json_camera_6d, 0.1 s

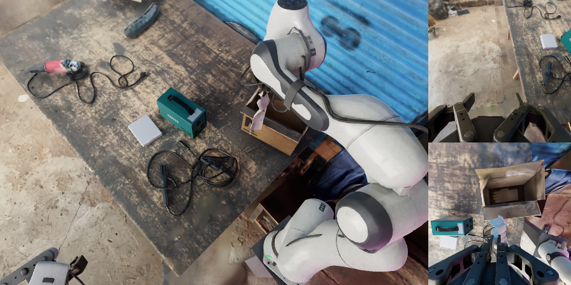R 173 -178 941, -1 43 90, 78 56 -26, 9. L -416 353 742, -29 5 96, 80 -54 27, 85. Camera 1222, 0 -44 -90
{"right": {"position": [0.173, -0.178, 0.941], "rotation": [0.621, -0.706, 0.342, 0.784, 0.565, -0.258], "gripper": 0.009}, "left": {"position": [-0.416, 0.353, 0.742], "rotation": [-0.530, -0.840, -0.114, 0.797, -0.539, 0.272], "gripper": 0.085}}

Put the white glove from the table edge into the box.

{"right": {"position": [0.197, -0.208, 0.947], "rotation": [0.597, -0.718, 0.358, 0.802, 0.537, -0.260], "gripper": 0.000}, "left": {"position": [-0.416, 0.352, 0.742], "rotation": [-0.530, -0.840, -0.114, 0.797, -0.539, 0.273], "gripper": 0.085}}
